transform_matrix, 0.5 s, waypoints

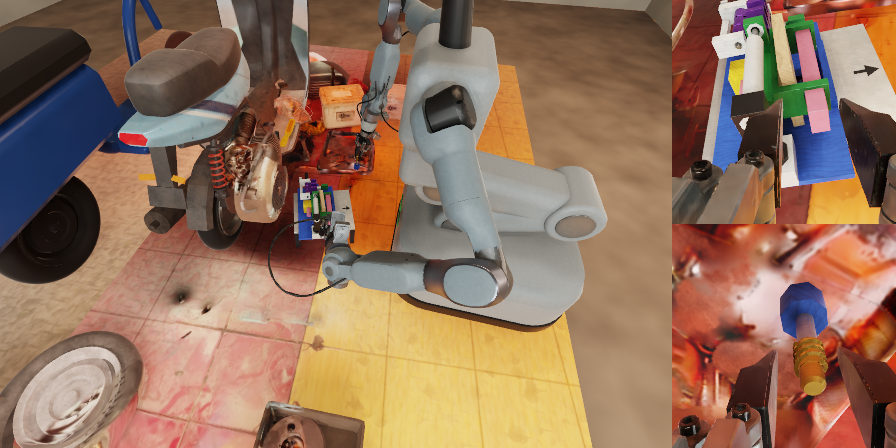R 286 -435 69, 20 17 -96, -64 77 1, 32. L 266 149 259, 32 -85 -41, -95 -27 -18, 28. Camera 63 880 1126, 16 -63 -76, -97 -25 0
right matrix: -0.746 -0.636 0.199 0.286 -0.612 0.772 0.173 -0.435 -0.264 0.007 -0.965 0.069; gripper: 0.032
left matrix: -0.039 -0.946 0.322 0.266 -0.444 -0.272 -0.854 0.149 0.895 -0.176 -0.409 0.259; gripper: 0.028

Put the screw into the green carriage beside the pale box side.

right matrix: -0.744 -0.635 0.207 0.289 -0.614 0.772 0.164 -0.433 -0.265 -0.005 -0.964 0.062; gripper: 0.031
left matrix: -0.038 -0.946 0.321 0.266 -0.444 -0.272 -0.854 0.149 0.895 -0.175 -0.410 0.258; gripper: 0.029
